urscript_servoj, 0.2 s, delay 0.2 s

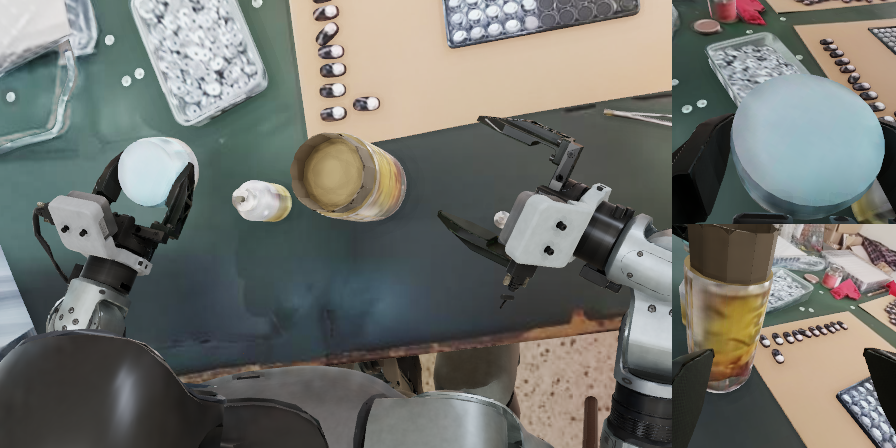R joints 16 -30 -33 -27 30 -3 73, 191 -175 153, 58 80 -18, 81 -54 24, 82. L joints 14 51 8 -51 -59 30 13, 253 137 113, 87 -36 -34, -35 -93 9, 72. Camera 131 -218 767, 5 26 -96, -14 -95 -27
servoj([0.2817, -0.5250, -0.5752, -0.4654, 0.5237, -0.0577, 1.2792]) # right
rq_move(0) # right
servoj([0.2434, 0.8893, 0.1417, -0.8953, -1.0267, 0.5155, 0.2217]) # left
rq_move(29) # left

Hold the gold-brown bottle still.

servoj([0.2844, -0.5471, -0.5840, -0.4670, 0.5825, -0.0417, 1.3084]) # right
servoj([0.1085, 0.9826, 0.1431, -0.8853, -1.1438, 0.5759, 0.1779]) # left
rq_move(157) # left
